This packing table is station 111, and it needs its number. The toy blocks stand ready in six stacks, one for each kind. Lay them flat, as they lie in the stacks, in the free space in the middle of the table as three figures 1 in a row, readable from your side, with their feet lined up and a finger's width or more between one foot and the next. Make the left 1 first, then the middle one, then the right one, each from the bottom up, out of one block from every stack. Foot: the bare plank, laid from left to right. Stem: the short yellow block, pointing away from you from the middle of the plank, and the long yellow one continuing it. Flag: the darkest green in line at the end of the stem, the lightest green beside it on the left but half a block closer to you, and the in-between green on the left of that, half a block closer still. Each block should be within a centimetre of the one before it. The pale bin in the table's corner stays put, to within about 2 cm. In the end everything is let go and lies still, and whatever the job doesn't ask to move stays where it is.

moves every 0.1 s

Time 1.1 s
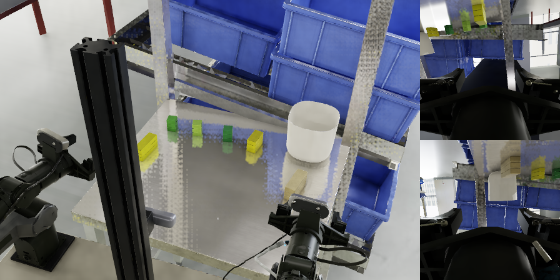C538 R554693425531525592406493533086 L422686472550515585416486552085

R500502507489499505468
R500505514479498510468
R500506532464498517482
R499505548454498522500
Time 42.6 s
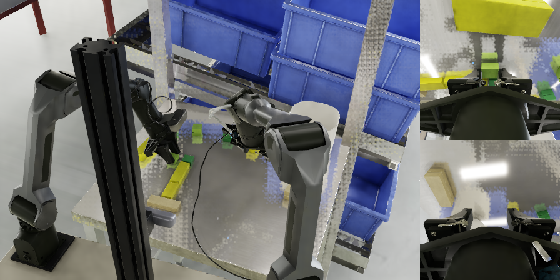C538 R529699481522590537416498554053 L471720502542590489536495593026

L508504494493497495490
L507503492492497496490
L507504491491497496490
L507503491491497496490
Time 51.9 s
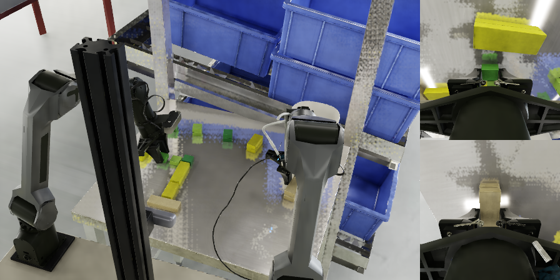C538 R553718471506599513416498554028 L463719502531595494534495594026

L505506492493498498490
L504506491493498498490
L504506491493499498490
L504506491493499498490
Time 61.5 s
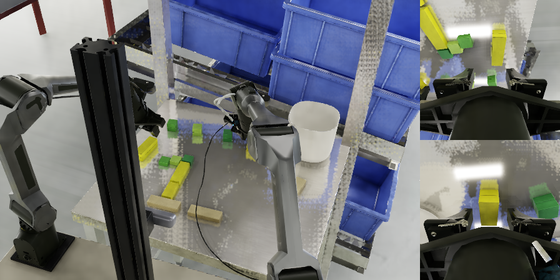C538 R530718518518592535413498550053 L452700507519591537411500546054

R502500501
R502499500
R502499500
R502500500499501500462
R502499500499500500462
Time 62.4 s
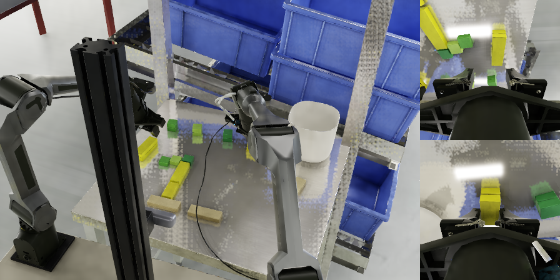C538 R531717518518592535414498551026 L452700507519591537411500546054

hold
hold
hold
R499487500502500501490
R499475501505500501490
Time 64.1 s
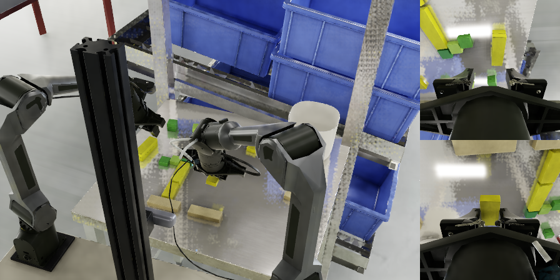C538 R501706468507589546408488536026 L452700507519591537411500546054

R489530481496496496490
R496536491494498494490
R500538496493499493490
R501539496492499492490
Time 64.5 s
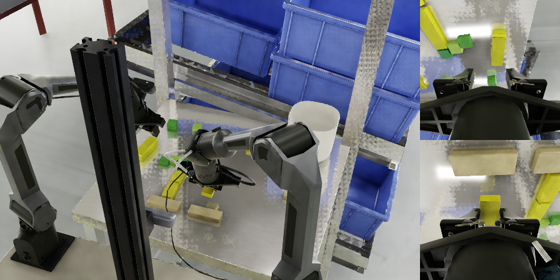C538 R498713464507590543406491534026 L452700507519591537411500546054

R502533492493499493490
R502528489494500495490
R502520490495500496490
R503518491496499496490
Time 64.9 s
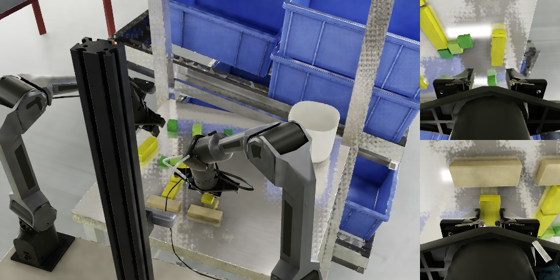C538 R497717463509591540406494534026 L452700507519591537411500546054

R503516493496499496490
R503516493496499496490
R503515493497499496490
R503515493497499496490
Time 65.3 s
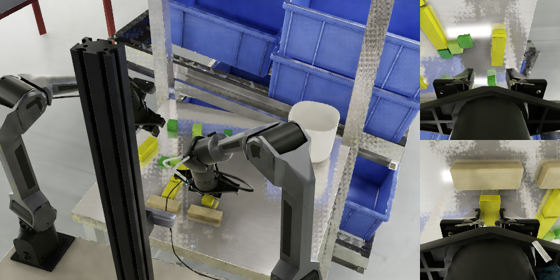C538 R497718462509591539406495534026 L452700507519591537411500546054

R503512495497500497490
R502507497
R501503499
hold
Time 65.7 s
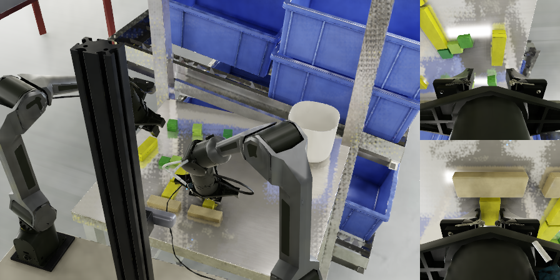C538 R498721461511592537406498534026 L452700507519591537411500546054

hold
hold
hold
R500499500500500500516 L499504502497500502500
R500498500500500500516 L498508504494500504500
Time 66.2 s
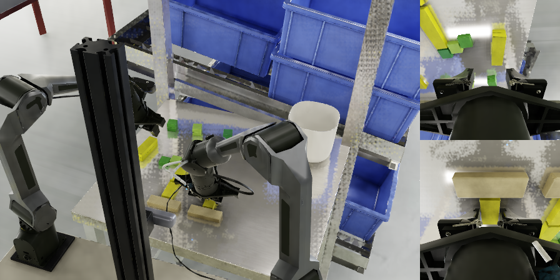C538 R498721461511592537406498534035 L452699507519591536411500546054

R500481500504500503511 L495521510486500509500
R500464501508500507500 L492533514478501512500
R510453500509498508500 L492531511479501511500
R521453499508497507500 L493524505483502508500
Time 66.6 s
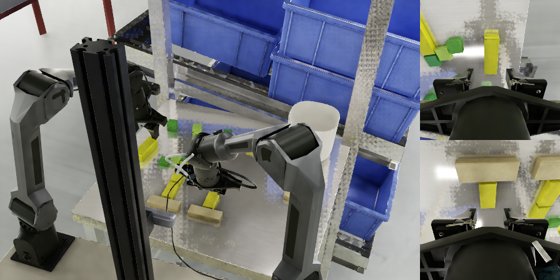C538 R498710462505589545406489532041 L451707513509598519411499545054

R548464496502493501513 L495513499490501505500
R572475495498491497513 L497507496494501502500
R586486494496490494506 L498504494496501501500
R588492493495490494500 L498503494497501501500
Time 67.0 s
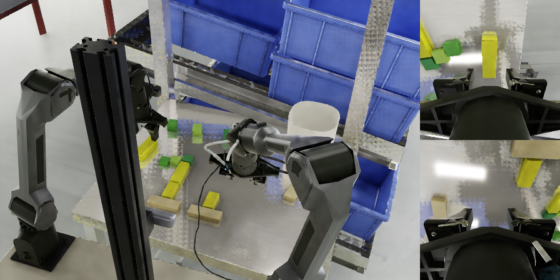C538 R522702459504590543404492526053 L450709514507599515411500546054

R586495495497490494500 L498503494497501501500
R585495496500491495500 L498503494497501501500
R564495499502493496500 L498503495497500501500
R544495502503495497500 L499502497
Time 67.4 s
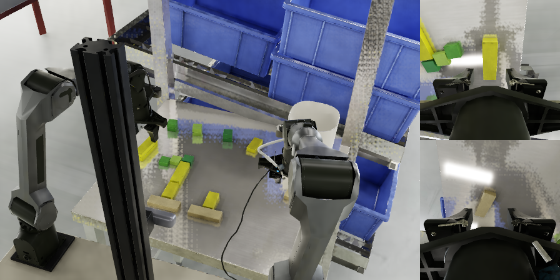C538 R548701456506592538402499518053 L450709512507599513411500546054

R520496506504497499500 L499501498
R508497508505499501500
R502496509505500502500
R500496509505501502500
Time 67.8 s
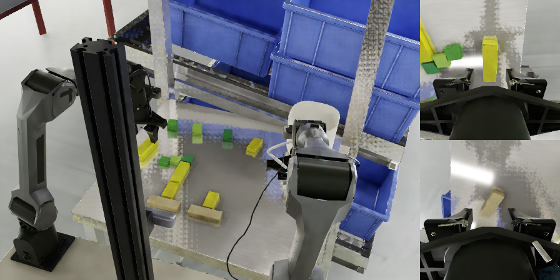C538 R552700455506592538401500515053 L450709512506599512411500546054

R500497509504501502500
R500497509504502502500
R500497507504501502500
R500498506
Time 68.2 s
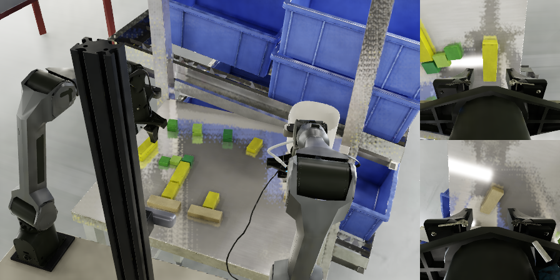C538 R552700457505591541401498516053 L450709512506599512411500546054

R500499504
hold
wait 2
L500510500
L500520501501501500500
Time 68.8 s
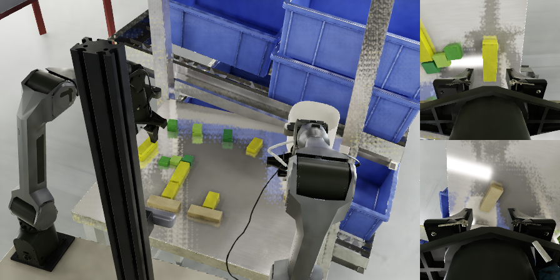C538 R552700457505591542401498516053 L450710512506599512411500546054

L500527501
L500531500
L500521500
L500512500
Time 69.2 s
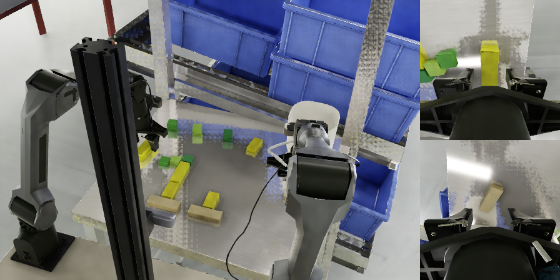C538 R552700457505591542401498516053 L450717512506599512411500546054

L500505500
L500503500
L499503499
L499503499
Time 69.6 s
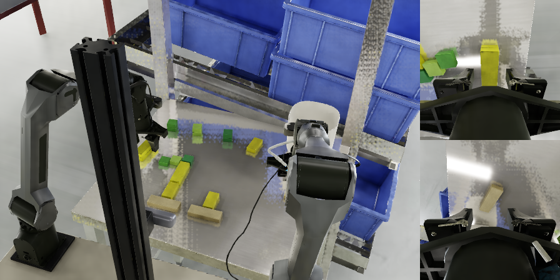C538 R552700457505591542401498516053 L450718512506599512411500546054

L499503499
hold
L500501500500500500462
L500500500499500500462
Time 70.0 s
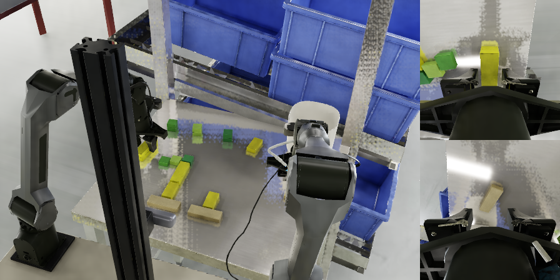C538 R552700457505591542401498516053 L450718512507599513411500546040

L500500500499500500476
L500500500500500500489
L500500500500500500489
L500500500499500500489
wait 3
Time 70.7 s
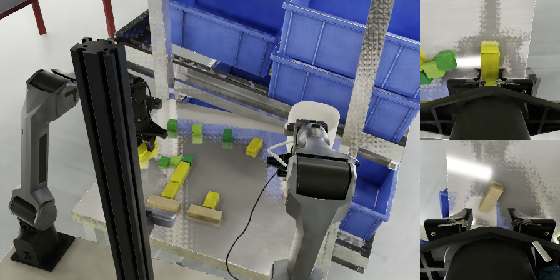C538 R552700457505591542401498516053 L450718512506599512412500547027

hold
L501487500503500498490
L501475500506500497490
L509467496507500495490
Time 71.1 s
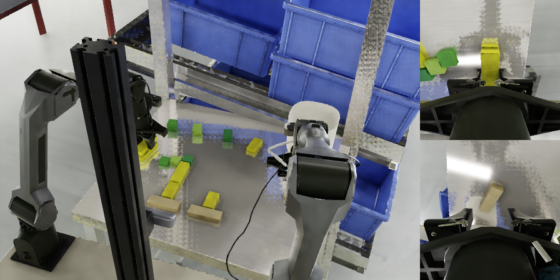C538 R552700457505591542401498516053 L450715513508599515412500547027

L516465490507499495490
L537474476503499496490
L556482465501498497490
L568489460499497498490
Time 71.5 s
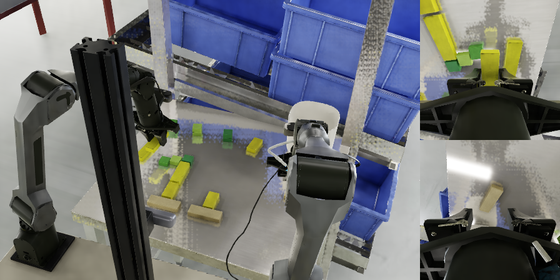C538 R552700457505591542401498516053 L460709506512598517411503546027

L571494459499496498490
L570499459499495498490
L569499459500494498490
L569498459501492497490
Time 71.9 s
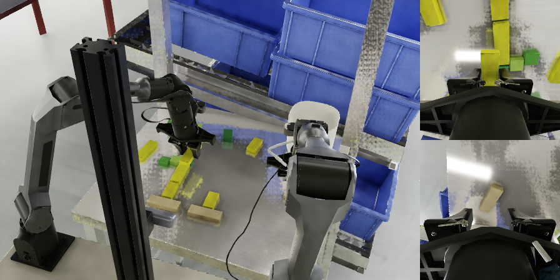C538 R552700457505591542401498516053 L483708492512598515410505542027

L569496459501491496490
L553500469501492497490
L537504478501493498490
L518511491501496501490
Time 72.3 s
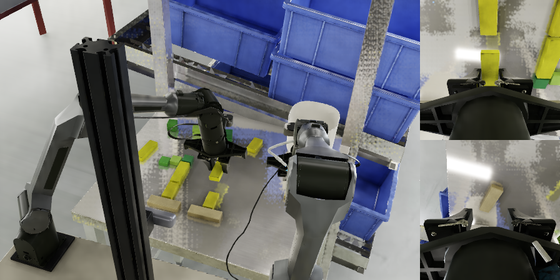C538 R552700457505591542401498516053 L503712479513598515406507534027

L507515498501498503490
L502514501501500504490
L501512502502500503490
L501503502
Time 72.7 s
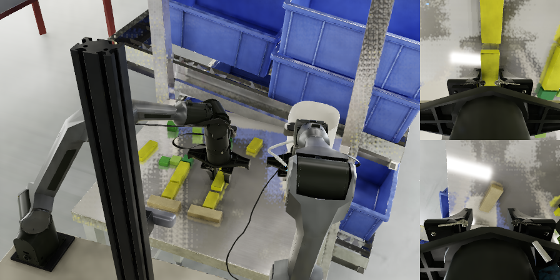C538 R552700457505591542401498516053 L504720479507599513405502532027

L502496502
L503491501503501499490
L503490501503501498490
L503490501503501498490
